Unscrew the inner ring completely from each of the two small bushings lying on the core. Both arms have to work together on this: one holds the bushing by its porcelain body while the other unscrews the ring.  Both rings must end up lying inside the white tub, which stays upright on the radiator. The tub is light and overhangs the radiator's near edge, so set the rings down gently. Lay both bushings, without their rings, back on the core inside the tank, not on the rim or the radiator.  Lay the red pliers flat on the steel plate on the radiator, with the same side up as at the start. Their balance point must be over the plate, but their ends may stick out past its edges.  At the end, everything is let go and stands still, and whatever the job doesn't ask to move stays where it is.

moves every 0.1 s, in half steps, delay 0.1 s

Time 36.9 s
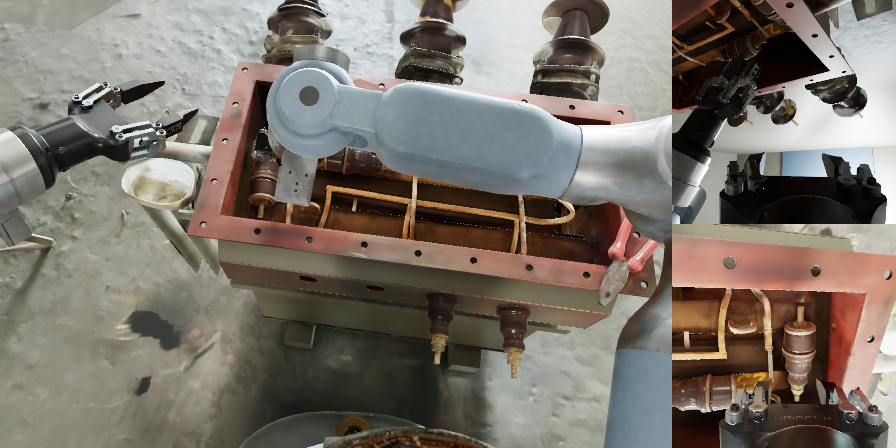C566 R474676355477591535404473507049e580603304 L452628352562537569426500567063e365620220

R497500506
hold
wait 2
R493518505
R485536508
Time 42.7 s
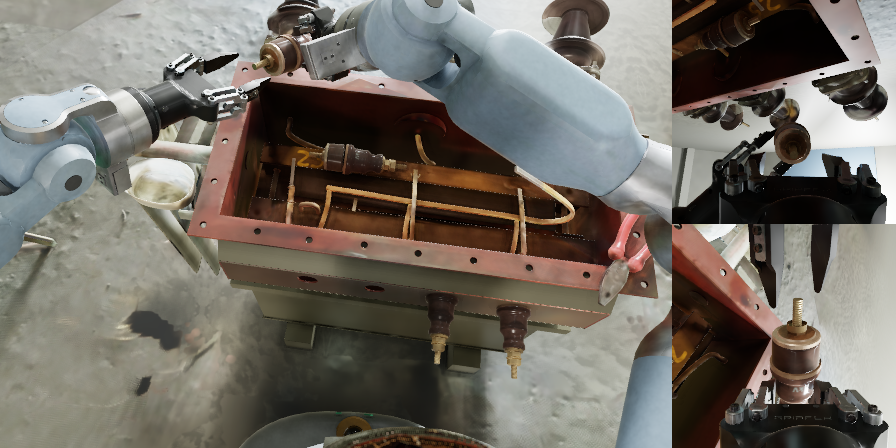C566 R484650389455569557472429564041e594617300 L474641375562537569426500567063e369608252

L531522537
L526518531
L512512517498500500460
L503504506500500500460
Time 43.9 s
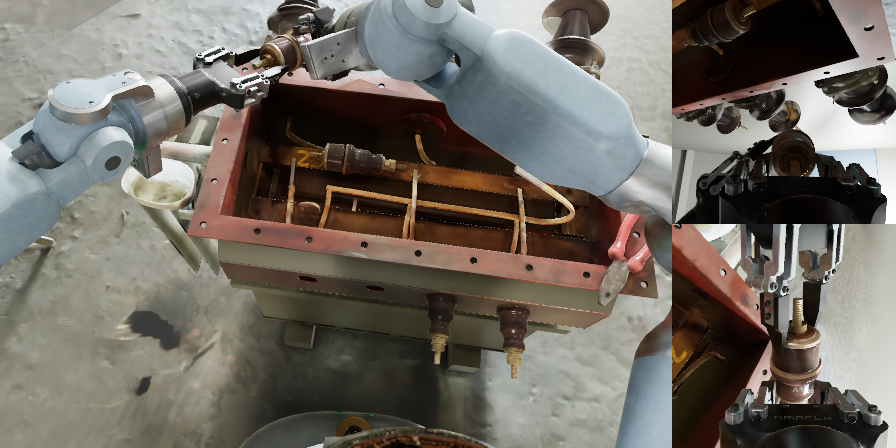C566 R484650389455569557472429564041e594617300 L479644381562538569426500567047e372607261

L498498496470484467490
L495498495442466435490
L493496495433460426490
L493498495433458426490
L494498497433458426490
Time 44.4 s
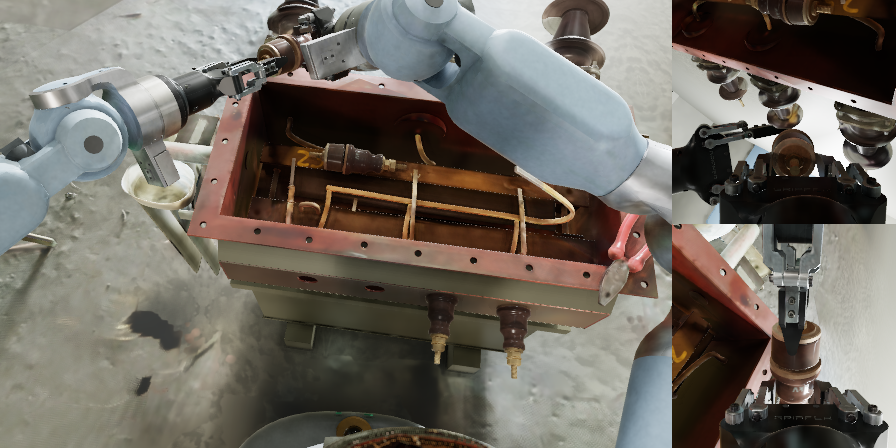C566 R484650389455569557472429564041e594617300 L478644380563537568429564530047e372609260

L494498497433460426490
L494498497433460426490
L494498497431458426490
L496500498431458426490
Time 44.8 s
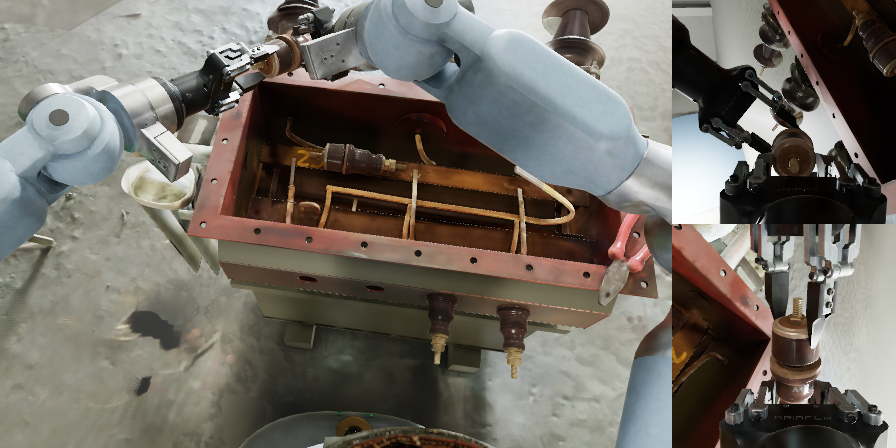C566 R484650389455569557472428564041e594617300 L477644379563537568476593472047e371611258

L496500500431458426490
L498502500433460426490
L498500500433460428490
R496500497 L496500500431458428490
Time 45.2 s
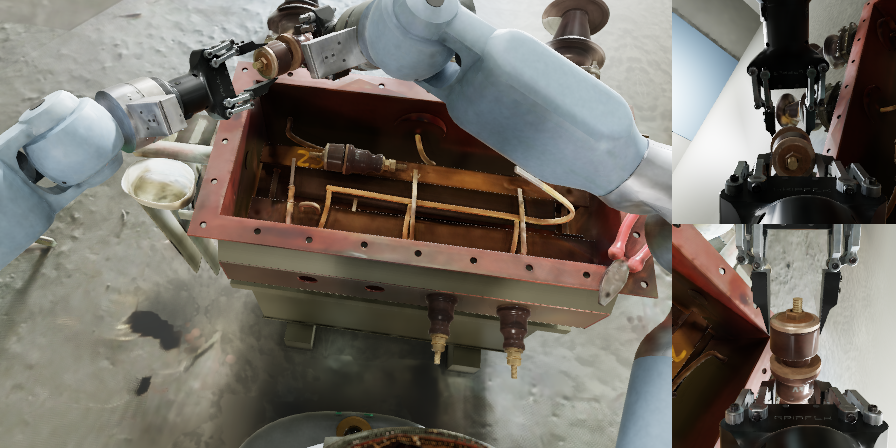C566 R484650389456569557472428564041e594617300 L477644378563537568537563432047e371613258

R498500496 L498500500431458426490
L498500498433458426490
L498500498433460426490
L500500498463478458490
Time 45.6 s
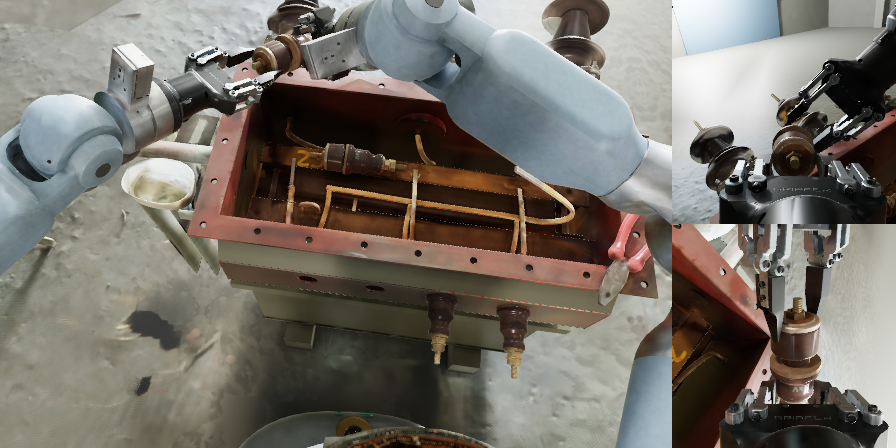C566 R484650389455569557472428564041e594617300 L477644378563537568575492435047e371615258

L498500500491494491490
hold
hold
hold
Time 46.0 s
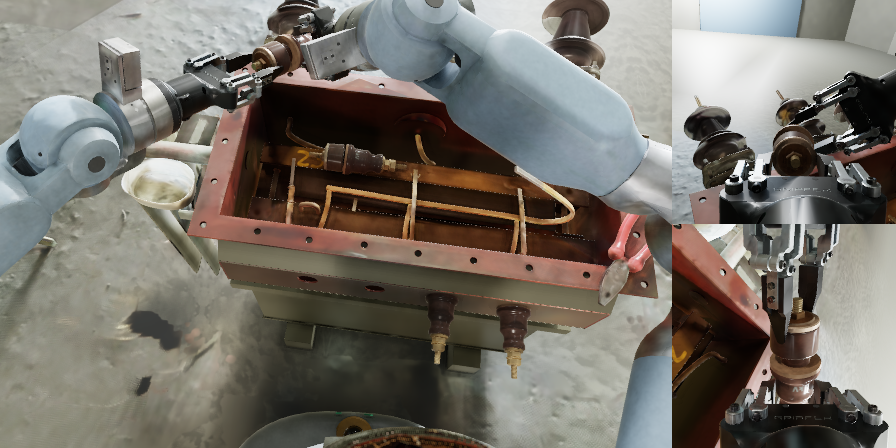C566 R484650389455569557472428564041e594617300 L477644378563537569577487437047e370616256

L488494487
L477488473
L460478456
R502500504 L453470443
R500500504 L453462441501506506490
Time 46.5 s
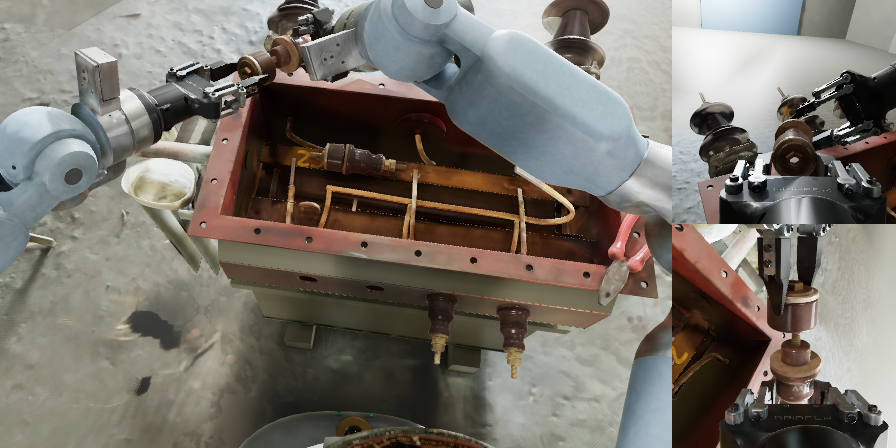C566 R484650389455569557472429564041e594617300 L469641370562538569577486438047e368615248

L461458440499512512490
R495514489501494494490 L483458460499520522490
R487526475503488488490 L505460477496528531490
R477552446503474471490 L511468495497522523490
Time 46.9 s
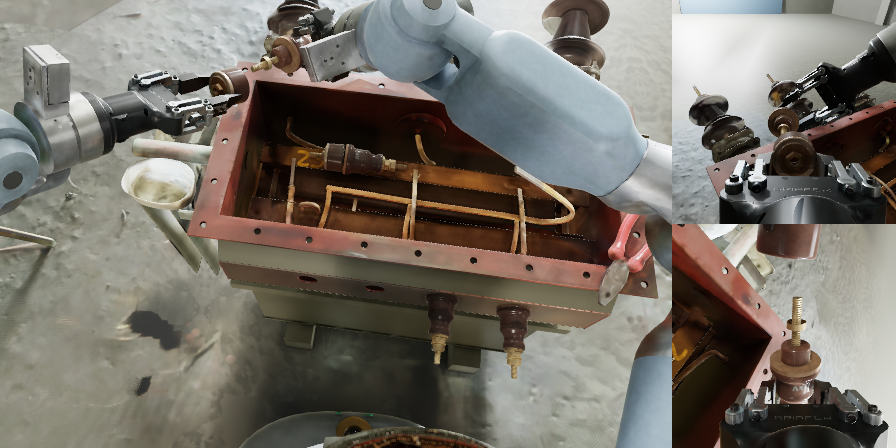C566 R484652387456570557467429562041e593616300 L466636360565550557568495427047e366612242

R471564429505462459490 L501480506500512516490
R465576412507450445490 L490508501497518523490
R464580406510444436490 L486522498496528531490
R463584410510442436490 L456538505493534541490
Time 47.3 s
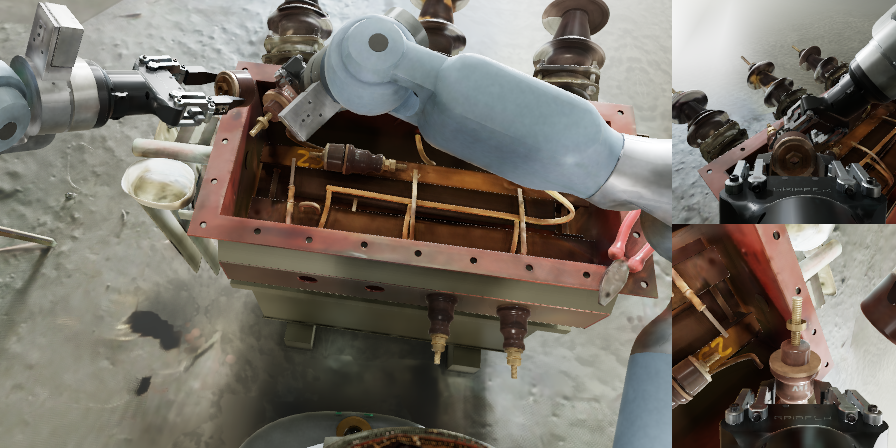C566 R477666371467581548426446541040e586610303 L465637359564562545556504417047e370601250

R466588417509444439490 L442554503490540550490
R478584452507460455490 L428564507490542552490e543416555
R481576480504474469490 L422566505490542550490e551416554
R493566505502490486490e463510509 L404574504490542554490
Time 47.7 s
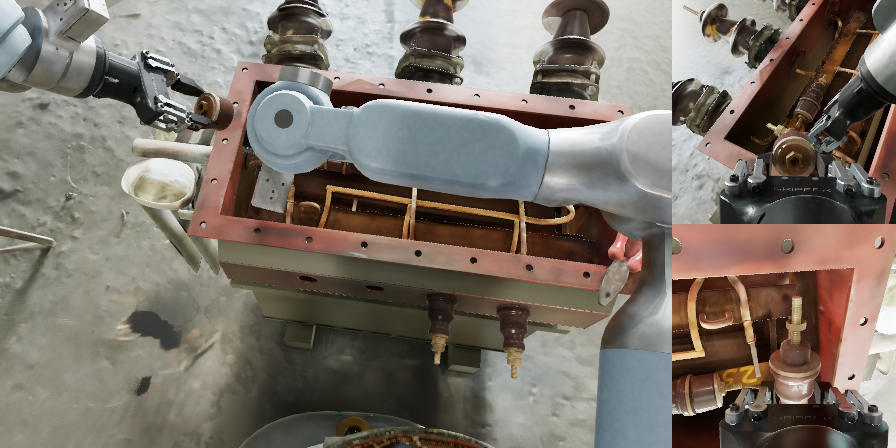C566 R471682360481587545404473511041e574605306 L453651358548585522523512403047e377587261

R491562509 L402576502490542554490
R497558512 L401578498488540550490
R495556511 L399580496488540548490
R495546507 L405570495491532539490
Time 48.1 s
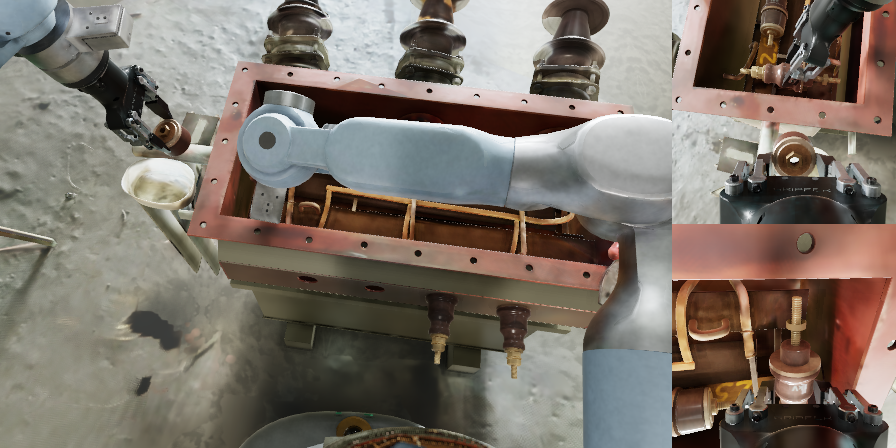C566 R469693362481587545404474510041e569609307 L432666357517598505488507401047e386579270

R497536506 L417562494492526531490e529480525
R499530506 L439544495494516521490e524480515
R498530504e492534501 L453528498498510514490
R500520502500502498514e494528501 L476508501501504506490
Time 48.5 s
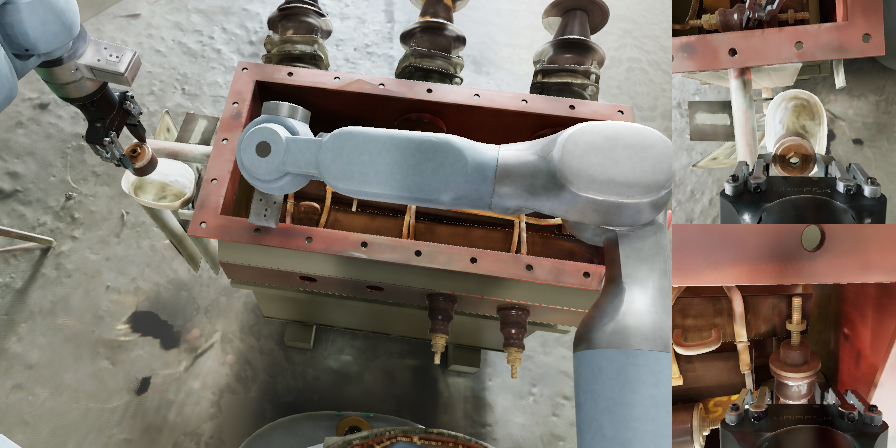C566 R468698364481587545404474510041e567612307 L419676356501600500474500404047e390576274

R500510498498502498506 L494502501
R500502500500500500505
R504506498
R505508495
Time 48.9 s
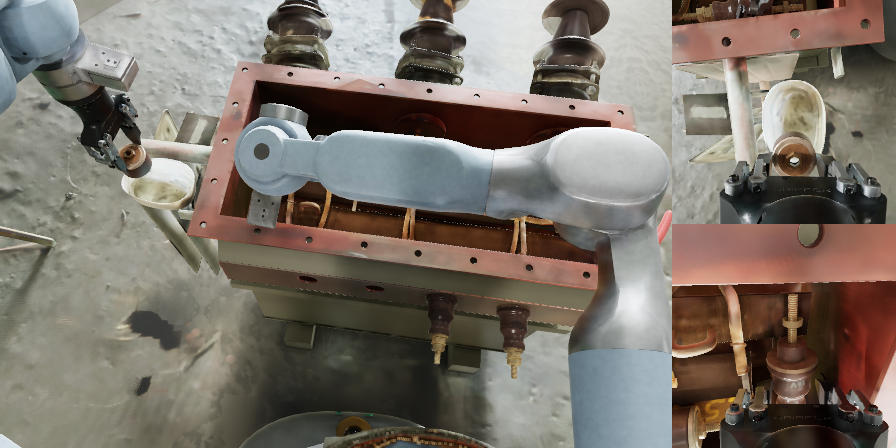C566 R467698364481587545404474510047e567615308 L418676356501600500473500404047e390576274

R503508496
R503508496
R504506498
R502504498
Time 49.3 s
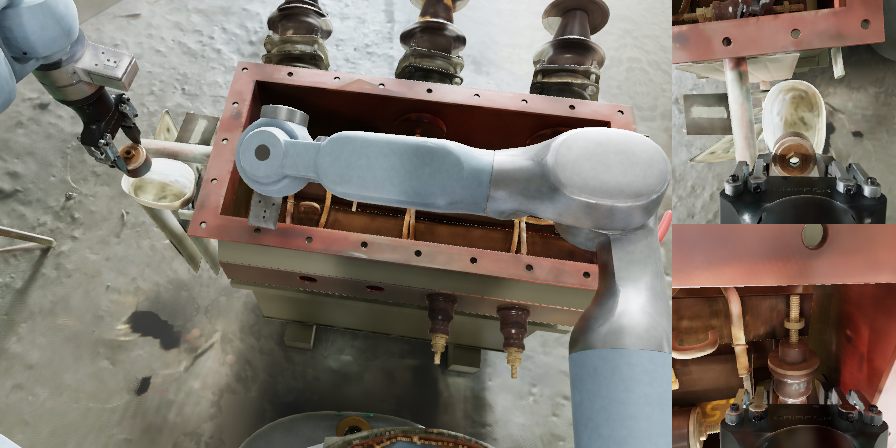C566 R468699364482587545404475510047e567615308 L418676356501600500474500404047e390576274

hold
hold
R505484493 L500520498
R509466489 L500540496
R510438483 L497560492
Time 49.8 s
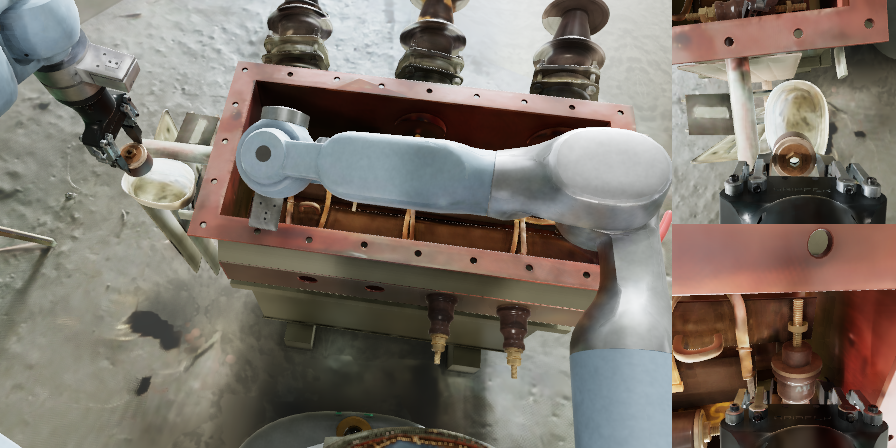C566 R469697362482588544404475511047e569613307 L418679357501600501473501404047e390577275

R511424476 L497564492
R518416468491516507500 L499558494e508510517
R523416461482532516500 L499552494e510508517
R535430457471552526500 L500540496
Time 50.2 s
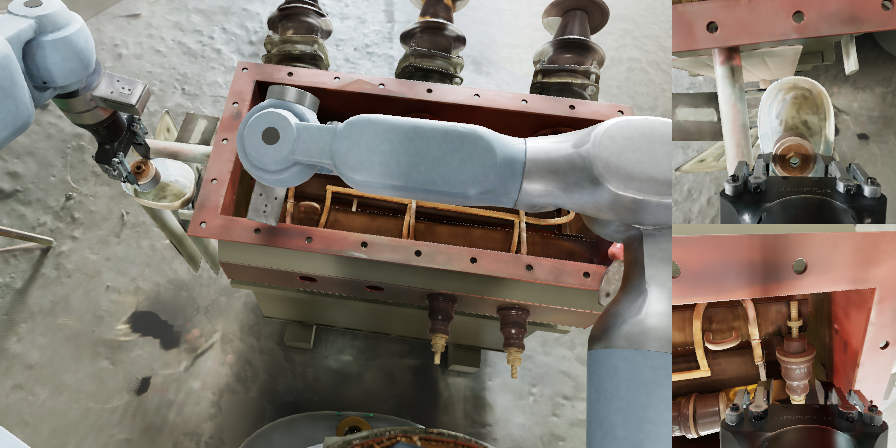C566 R473682355483590540407472524047e575608306 L418690356501600501474501404047e391579277

R547448452462566533500 L500532496
R557464455460572533506e574490477 L502518498
R563470458460572533506e583488470 L500508498
R572472477463568531506 L500502500498500500514
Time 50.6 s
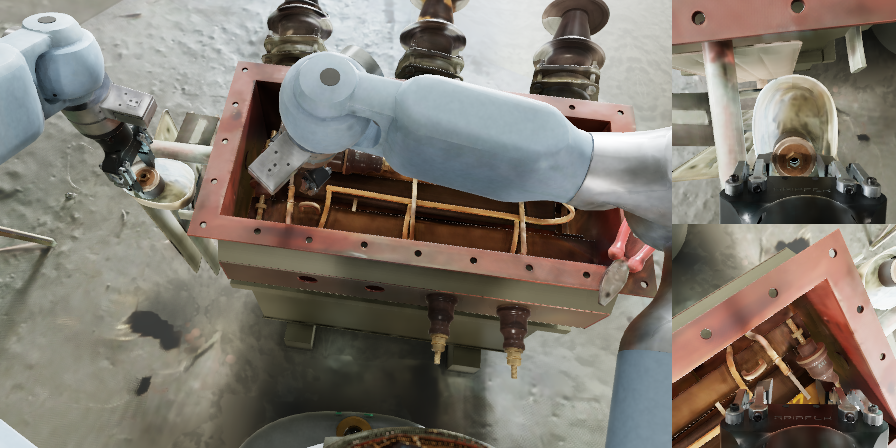C566 R484674345477595522440469574051e588606301 L418694356501600500474500404047e391580279

R573480489465564530500 L500502500498500500507
R573490505467558528500e580414444 L500502498500500500506
R588492530472556521500
R600502564474554519505 L500486498
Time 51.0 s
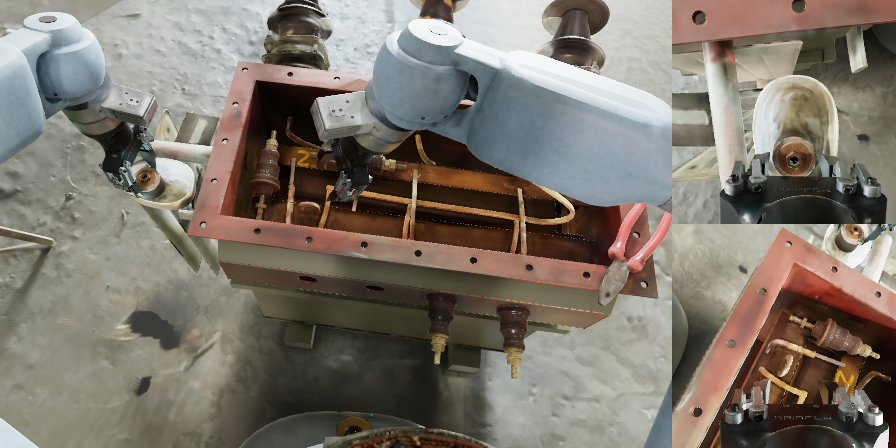C566 R498672344463593510483483597053e604600293 L418694356501600500474500404054e391580278

R605512584472552519505e545502468 L498470500
R589518588478538515500e520498485 L500450502
R579516589489526507500 L500440502
R550508566495514505500 L502432504
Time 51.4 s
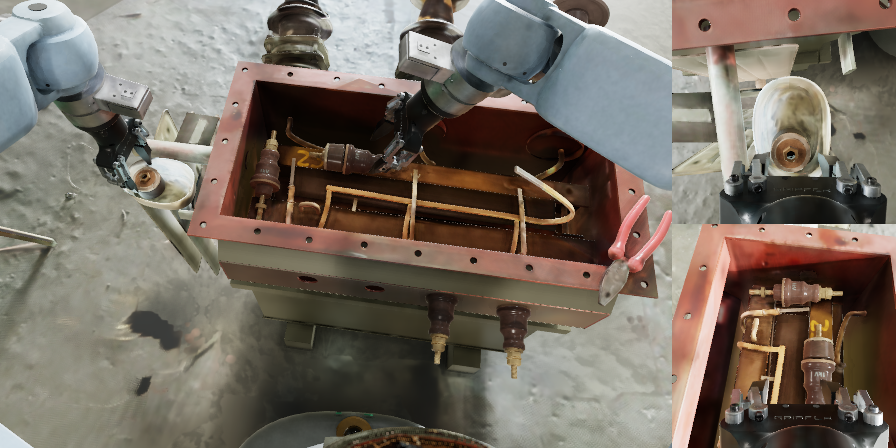C566 R516674359456589506511499599058e610597288 L418686355500600499474499404054e391578276

R534508546498508502500 L500430504
R515504522e488476503 L500442504
R507500509e490468499 L502458504e513472494
R505498505 L502480502e514480498
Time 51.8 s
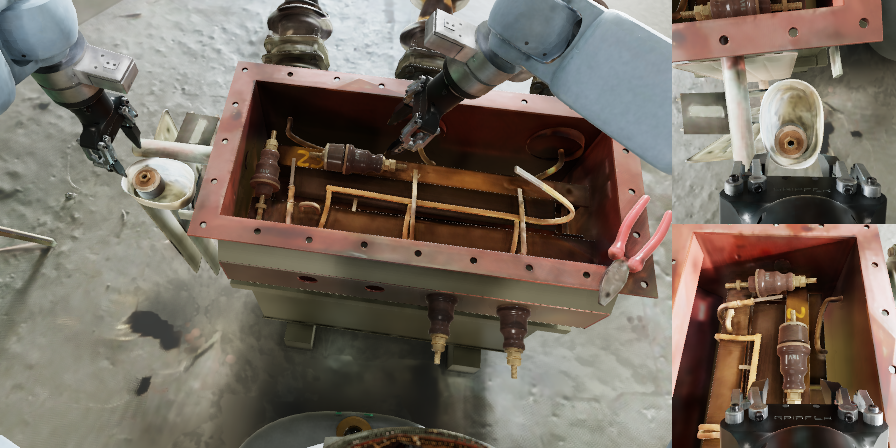C566 R520676364455589506514500599058e609596289 L419675355501600500474500403054e391574274

R503498506 L496492502
hold
R500498504
hold
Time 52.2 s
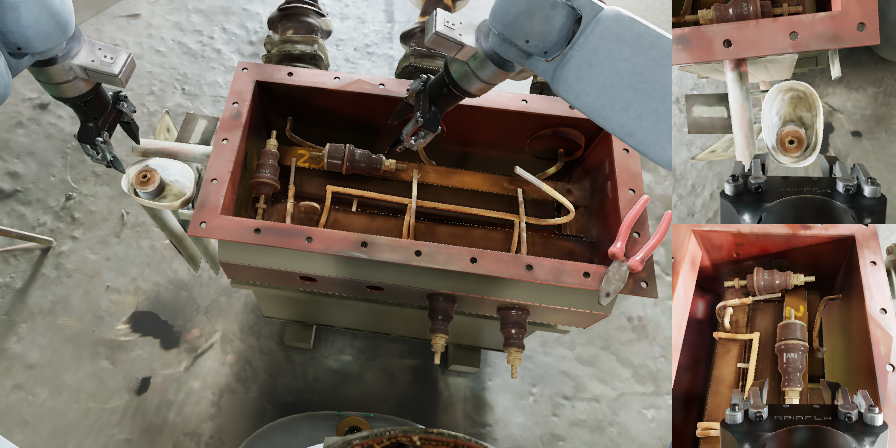C566 R520675365455589507514500599058e608595289 L418674356501600500474500404054e393572274

hold
R488516501
R476534503
R468556498498498498500
R468564500e465504524
R470562502e466500522
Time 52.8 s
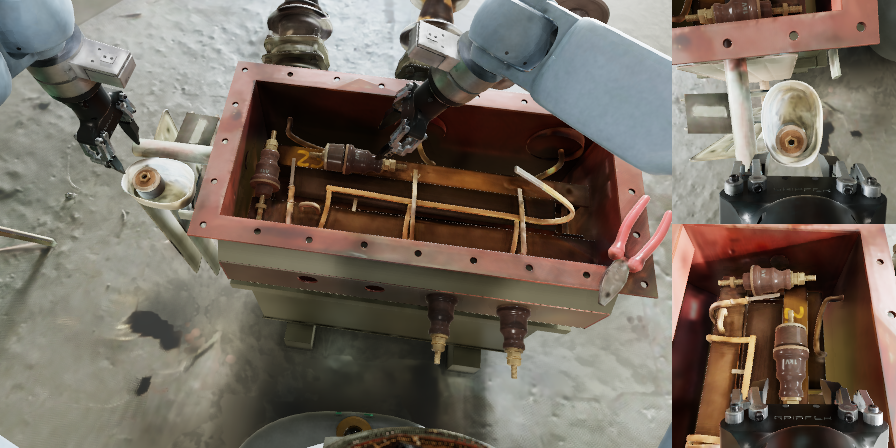C566 R514684366455589507514500599058e605597292 L418674356501600500474500404054e393572274

R480558502
R484546502
R484540500
R486534502e477500513
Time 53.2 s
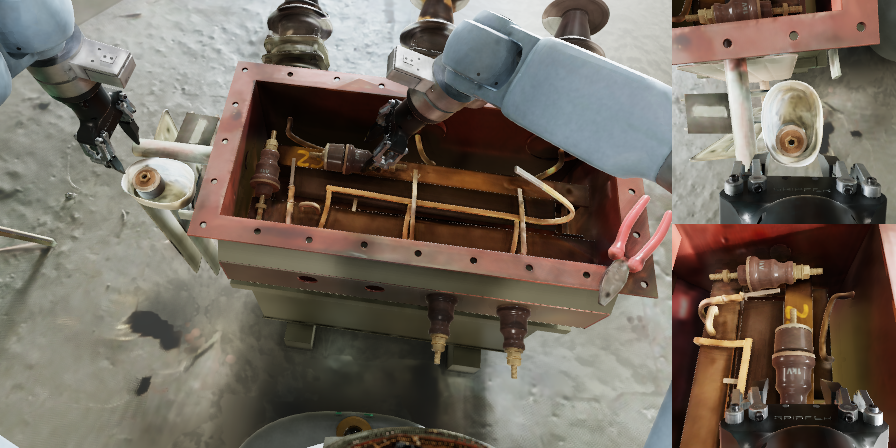C566 R510694366456590507513499599058e600599295 L418674356501600500474500404054e393572274

R486532500e477494511
R498520500500500496460
R502506502500500498460
R502498502500500500460
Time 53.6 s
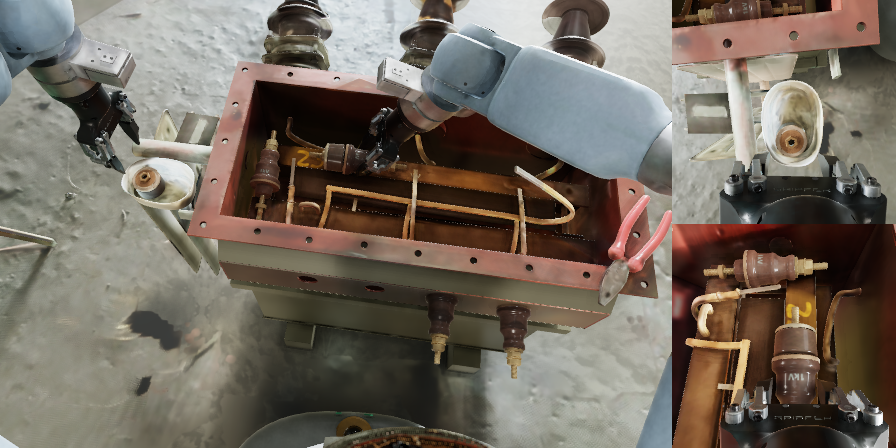C566 R508698367457590507514499599041e597599297 L418674356501600500474500404054e393572274

R500500498500500500460
R500500498500500500460
R500500498500500500460
hold
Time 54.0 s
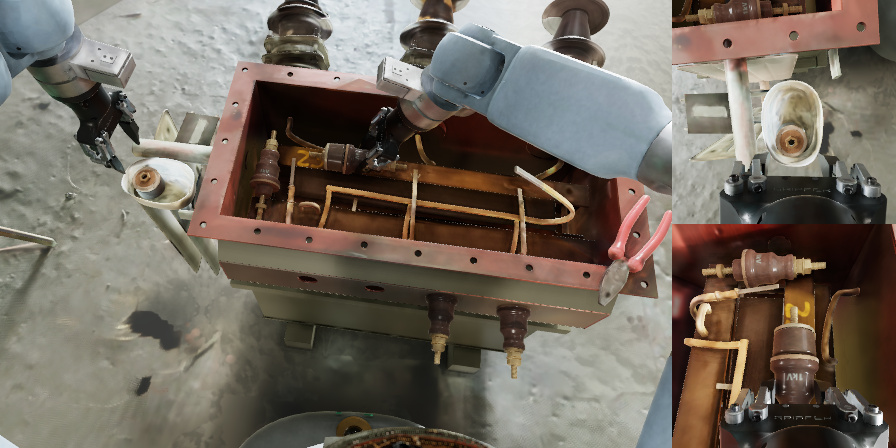C566 R508698367457590507514499599041e597598297 L418674356501600500474500404054e392572273

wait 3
R502482500 L517490504506510499500
R506464499 L533478510514518496500
R506438501 L558464513527534491500
R507422505 L572456515539546489500
R505404509507496507490e509440477 L582450512545554487500
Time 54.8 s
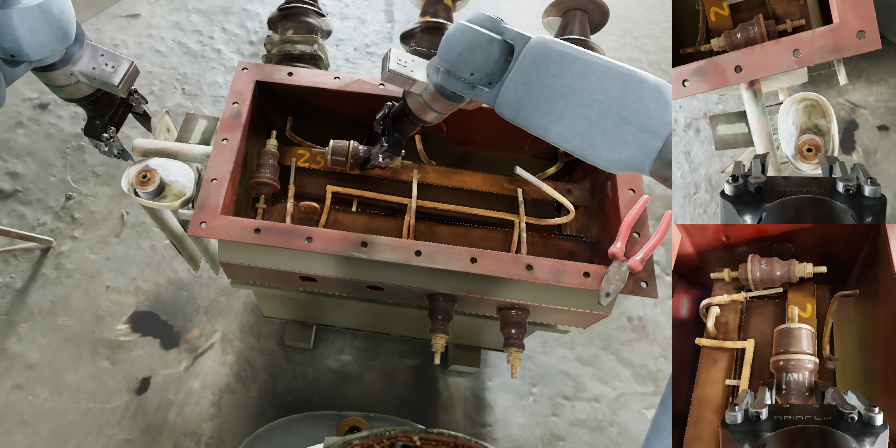C566 R510689365457590506513500599041e599593294 L427668360507598518454519413054e387572266

R505392511513492510490e518436468 L586450512546560484500
R500394532531482520490 L580454511548560484505
R485402546546472533490 L578456509549560486505
R478414553551470536490 L575458507549560486506
